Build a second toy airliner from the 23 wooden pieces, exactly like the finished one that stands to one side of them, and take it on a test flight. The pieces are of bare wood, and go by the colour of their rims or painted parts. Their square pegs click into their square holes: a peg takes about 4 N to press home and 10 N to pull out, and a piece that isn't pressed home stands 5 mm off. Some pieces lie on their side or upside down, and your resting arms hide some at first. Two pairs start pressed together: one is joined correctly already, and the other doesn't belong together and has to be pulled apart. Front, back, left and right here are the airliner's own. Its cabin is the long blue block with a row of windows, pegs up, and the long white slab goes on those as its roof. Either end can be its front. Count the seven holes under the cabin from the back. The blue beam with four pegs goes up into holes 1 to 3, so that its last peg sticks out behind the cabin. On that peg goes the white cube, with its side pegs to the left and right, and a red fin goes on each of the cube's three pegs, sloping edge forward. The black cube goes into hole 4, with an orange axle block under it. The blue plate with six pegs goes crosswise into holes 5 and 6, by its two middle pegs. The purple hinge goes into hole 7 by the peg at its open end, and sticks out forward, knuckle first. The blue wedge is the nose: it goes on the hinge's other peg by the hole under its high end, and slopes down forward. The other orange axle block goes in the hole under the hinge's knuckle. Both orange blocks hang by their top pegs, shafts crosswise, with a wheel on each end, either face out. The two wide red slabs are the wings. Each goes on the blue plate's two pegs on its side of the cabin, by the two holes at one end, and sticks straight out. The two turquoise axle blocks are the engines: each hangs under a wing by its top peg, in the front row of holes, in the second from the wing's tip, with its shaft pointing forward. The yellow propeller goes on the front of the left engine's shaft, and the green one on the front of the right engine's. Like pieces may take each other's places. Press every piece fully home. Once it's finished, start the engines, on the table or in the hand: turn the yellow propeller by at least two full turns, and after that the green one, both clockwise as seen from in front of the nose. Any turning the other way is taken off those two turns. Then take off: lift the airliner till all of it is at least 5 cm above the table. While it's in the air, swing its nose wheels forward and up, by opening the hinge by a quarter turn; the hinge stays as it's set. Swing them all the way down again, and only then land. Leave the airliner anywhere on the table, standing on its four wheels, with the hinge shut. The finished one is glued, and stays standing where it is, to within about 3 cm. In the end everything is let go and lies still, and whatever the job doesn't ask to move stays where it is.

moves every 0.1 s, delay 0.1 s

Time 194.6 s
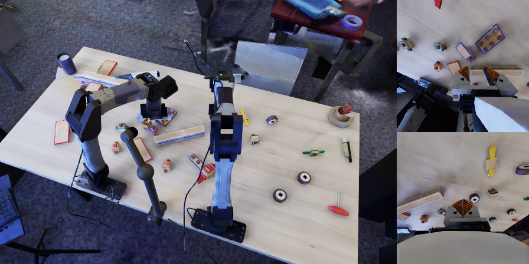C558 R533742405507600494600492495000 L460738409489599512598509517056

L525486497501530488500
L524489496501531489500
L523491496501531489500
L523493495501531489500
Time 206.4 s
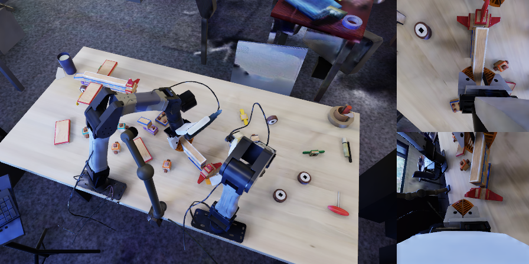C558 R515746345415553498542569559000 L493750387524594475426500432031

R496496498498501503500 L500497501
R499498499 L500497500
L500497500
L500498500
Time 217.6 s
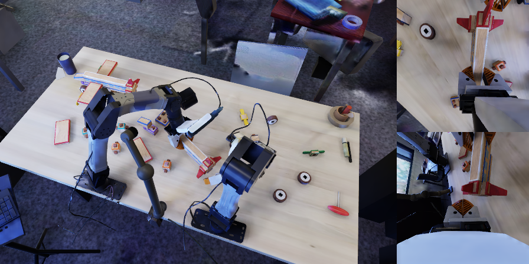C558 R513745344413550498540572557000 L493745389525594478428502430031

L474457532509503495490
L477466529507504497490
L479471529505503499490
L483478531502501500490
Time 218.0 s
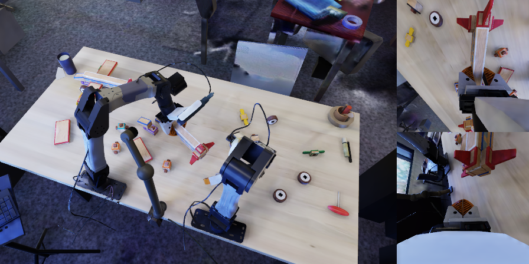C558 R513745344413550498540572557000 L485736400526595485429509430031

L487485533499500500490
L489497533496497501490
L488504531494496501490
L488505529494494499490
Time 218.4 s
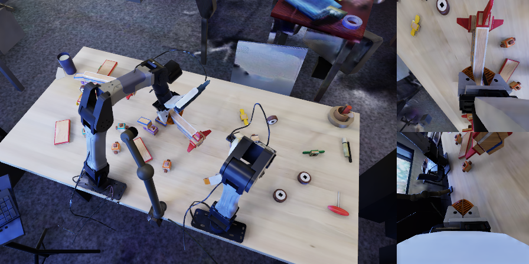C558 R513745344413550498540572557000 L482733412526596487431509428031

L490502530494493497490
L492502529494492495490
L494503529494492494490
L497500516495495494490
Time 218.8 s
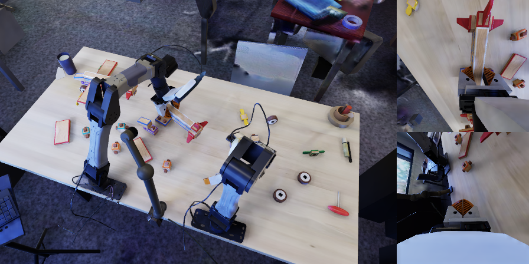C558 R513745344413550498540572557000 L478738423525596486438504421031

L498501512495495493490
L500501510495496493490
L501502512496495492490
L501501511497496493490
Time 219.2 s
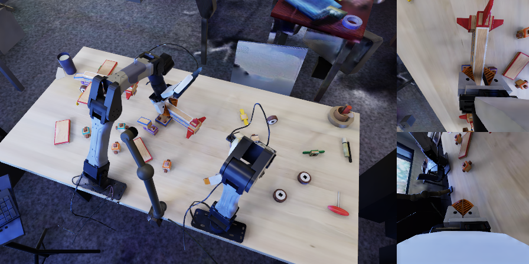C558 R513745344413550498540572557000 L476741428526595484443502418031

L502501507498497493490
L505500503498499493490
L505503501497499493490
L503506499496499494490
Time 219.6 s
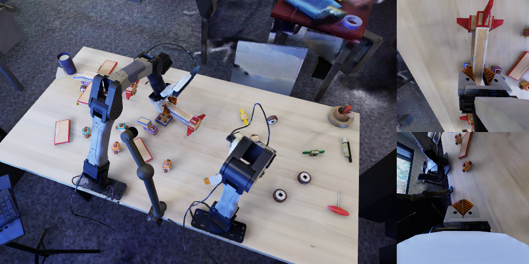C558 R513745344413550498540572557000 L475743431528595486445504417031

L501508498496499495490
L501507499496499495490
L501506499496499495490
L502503499497499495490
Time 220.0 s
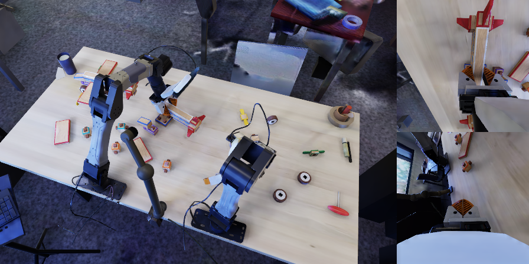C558 R513745344413550498540572557000 L475746432529595485445504416031

L501501498496499495490
L502499497496499495490
L502498497496499495490
L502497497497499495490
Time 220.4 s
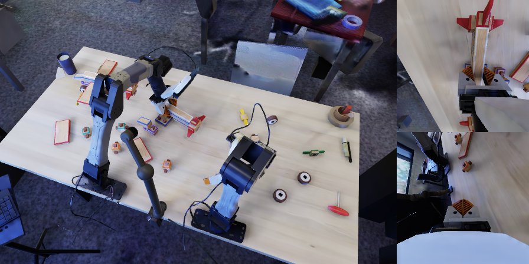C558 R513745344413550498540572557000 L475747432529595485445504416031

L502497497497499495490
L501497497497499496490
L501497497498500497490
L502497497
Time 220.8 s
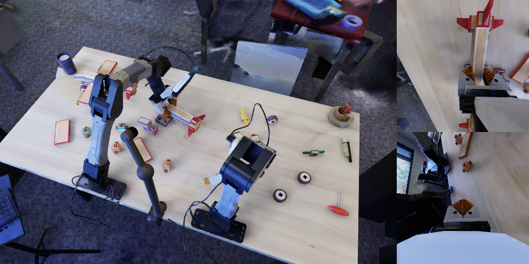C558 R513745344413550498540572557000 L475747432532593484447504415031

L501498497
L500498498
L499498499
L499498499
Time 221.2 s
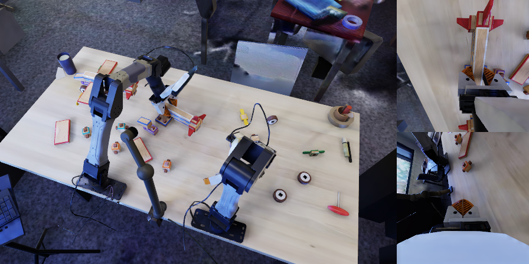C558 R513745344413550498540572557000 L476747432533593483447503415031

L499498499
L499498499
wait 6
L500498501
L500498501
L500498501
L500498501
L500498501
L502500498
L503502496
L504503495500500501490
L505503496
L507504496
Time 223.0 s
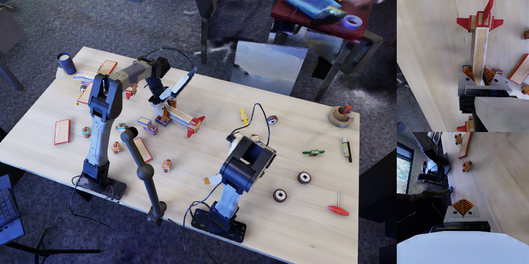C558 R513745344413550498540572557000 L475748430532593481446502416031

L507505495501499501490
L506503497
L505501501
L504499503
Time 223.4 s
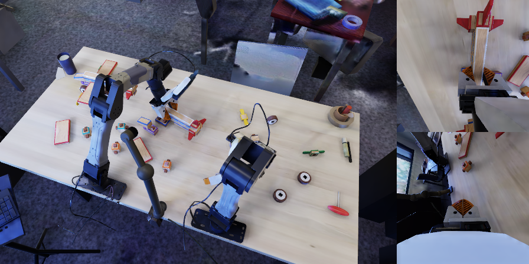C558 R513745344413550498540572557000 L476749428532593480446500416031

L503499503
L502499503
L502499502
L502500502
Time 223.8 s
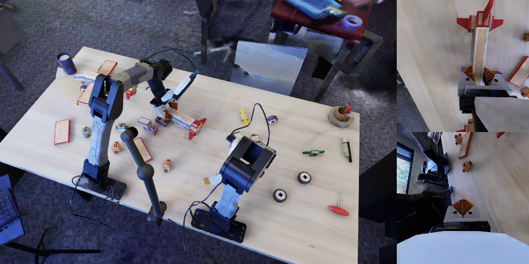C558 R513745344413550498540572557000 L476749428532593481447501415031

L502500501
hold
hold
hold
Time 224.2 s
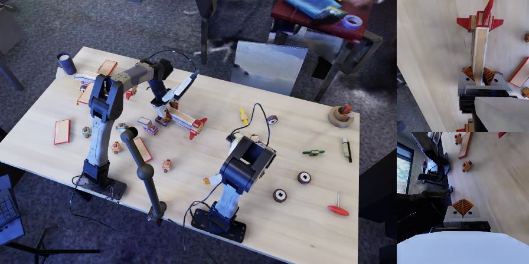C558 R513745344413550498540572557000 L477749429532593482447502415031

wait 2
L500503499499501500490
L500505498498501501490
L500504498
L500504498
L500504498
L500504498
L500504498
L500504498
L501504499
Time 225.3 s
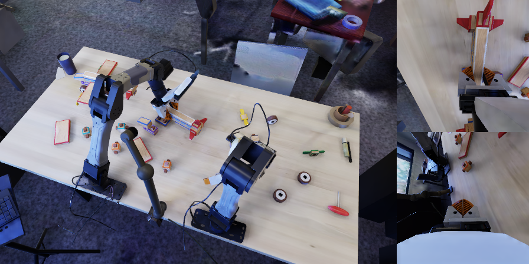C558 R513745344413550498540572557000 L477749428531593482447501415031

L501504500
L501504501
L501504501
L500503501
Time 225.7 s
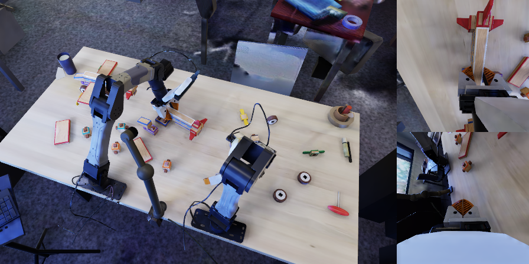C558 R513745344413550498540572557000 L477749428531593481447501415031

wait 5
L500503500
L499506499498500500490
L499509499
L499511498497500501490
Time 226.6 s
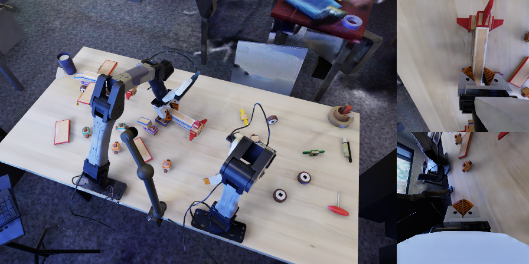C558 R513745344413550498540572557000 L477751428531593480446500416031

L500510499499500500490
L502509500501500498490
L500510500500499499490
L499513498
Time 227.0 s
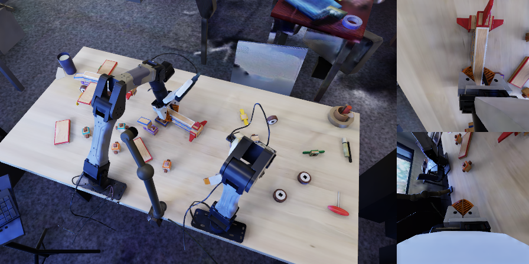C558 R513745344413550498540572557000 L477753428530593479446498416031

L497515497499499501490
L496518496498500502490
L495520495497500503490
L493523494497500504490
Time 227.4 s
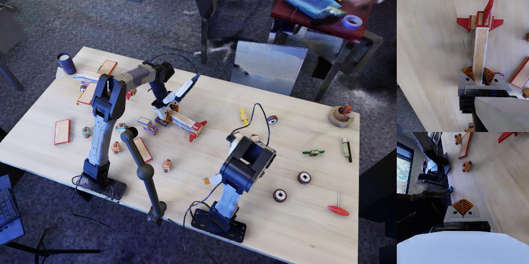C558 R513745344413550498540572557000 L477753428530593479446498416031

L492526493496500504490
L491529493496500505490
L490531491495500506490
L489533491495500506490
L487536490494500507490
L486537489494500508490
L485538487493499508490
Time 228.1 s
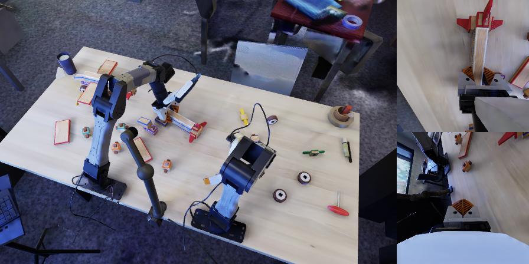C558 R513745344413550498540572557000 L477754428529593479446498416031

L483541486492499509490
L482544485492499510490
L481546484491499511490
L480546484491499511490
L479548483491500511490
L478551482490500512490
L478551482490500512490
L500500500500500500490
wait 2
L499503499
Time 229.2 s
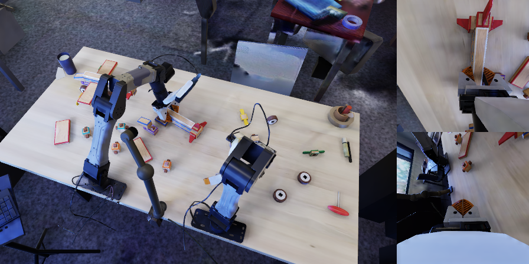C558 R513745344413550498540572557000 L477754428529593479446498416031

L499503499
L499503499
L500490498
L501478497499500499490
L500459497501500498490
L501444498503500496490
L495434489504500495490
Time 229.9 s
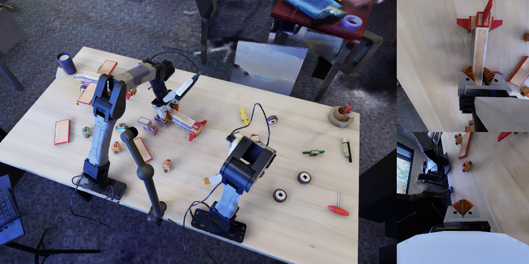C558 R513745344413550498540572557000 L477750428529593479446498416031

L489425480505500494490
L483430470505500495490
L480441464504500495490
L477464460501500497490
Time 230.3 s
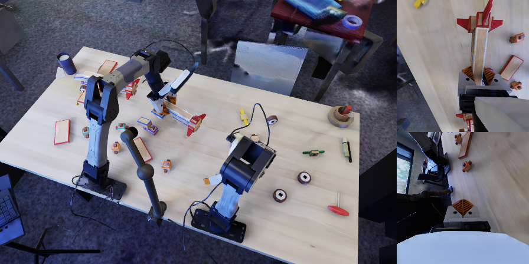C558 R513745344413550498540572557000 L475733424532593484445504416031

L476483460
L478494463
L480496467500499498490
L482496470502499497490
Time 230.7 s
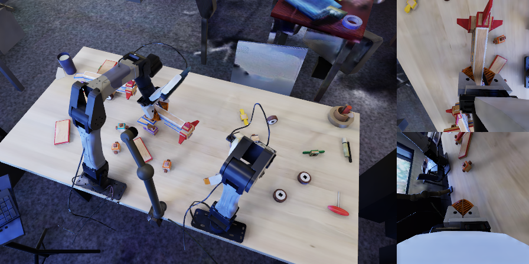C558 R513745344413550498540572557000 L467730411530593480445500417031

L483497474503498497490
L489496484503498497490
L491499487503498497490
L492501489503498497490
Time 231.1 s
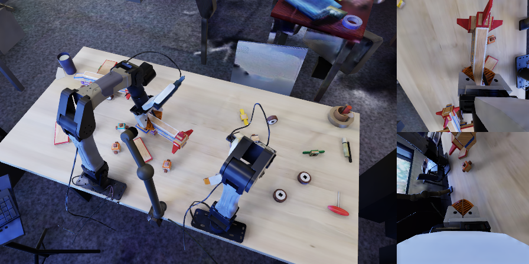C558 R513745344413550498540572557000 L462731402529593479445499417031

L490503486503499497490
L492499490503499497490
L495499495503498497490
L497501498503498497490
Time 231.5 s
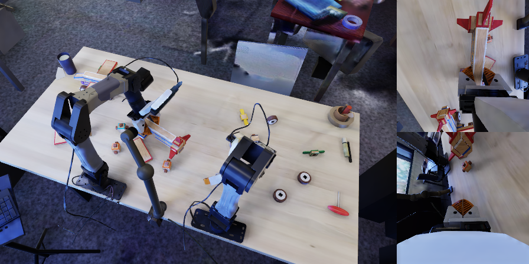C558 R513745344413550498540572557000 L459733398529593479445499417031

L497503498503498497490
L497503498503498497490
L498502499503498497490
L498501499503498497490
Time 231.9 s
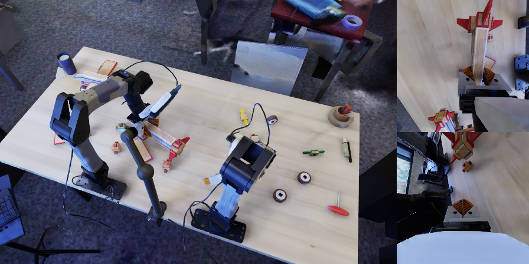C558 R513745344413550498540572557000 L458736397529593479445499417031

L498501499503498497490
L498498500503498497490
L498496501503498497490
L499495501503498498490
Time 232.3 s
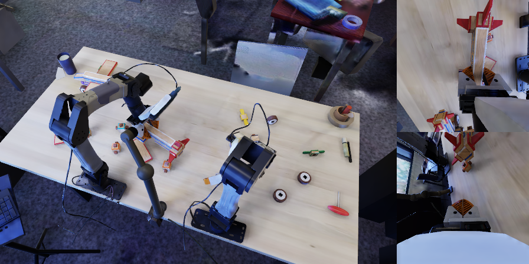C558 R513745344413550498540572557000 L458738396529593480445499417031

L499495500502498498490
L498495500502498498490
L498495500502499498490
L498495500502499498490
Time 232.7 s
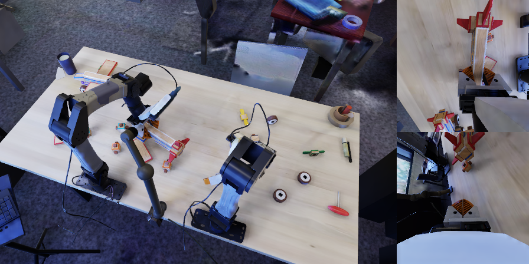C558 R513745344413550498540572557000 L458738396530593480445500417031

L500496500
hold
hold
hold
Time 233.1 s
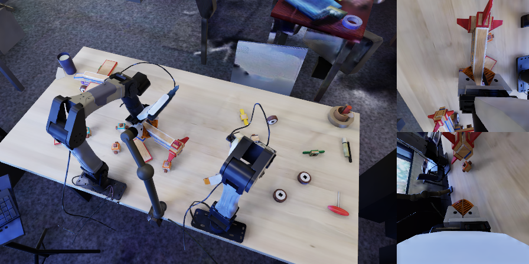C558 R513745344413550498540572557000 L458737397531593482445502416031

hold
R498501509499498498500
R497501518499496497500
R497503528500496495500
R497506536501497494500
R496507540503499494500
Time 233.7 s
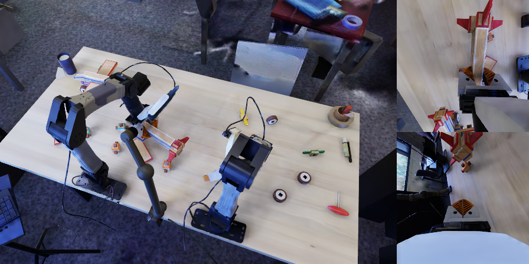C558 R513745348416553493540571559000 L458737397531593482445503416031

R496508543505499494500
R496508544508500495500
R497508545509500495500
R496507546510501496500
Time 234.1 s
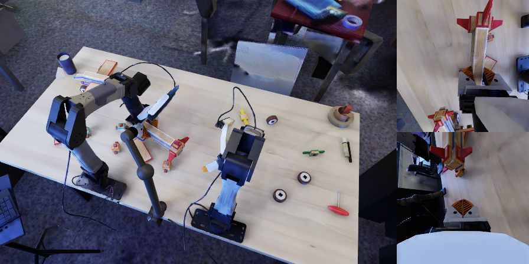C558 R512748359420560491541565563000 L458737397531593482445503416031

R496507548511501496500
R495506549512501497500
R495505549513501497500
R494504550514501498500
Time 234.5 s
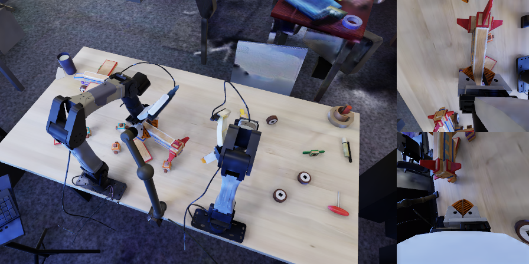C558 R511750371424565494544557569000 L458737396532593482445503416031

R493503550515501498500
R493502551516501499500
R492501551516501500500
R492500552516501501500
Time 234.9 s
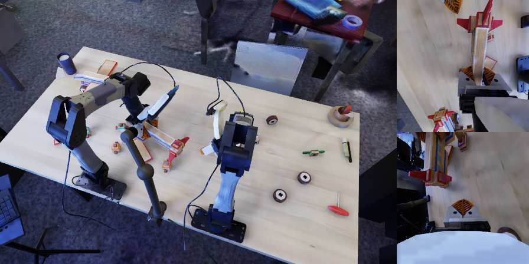C558 R510752382427568501545548575000 L458737396532593482445503416031

R491499553517500501500
R490497553517500501500
R490496553518500502500
R489495554518500503500
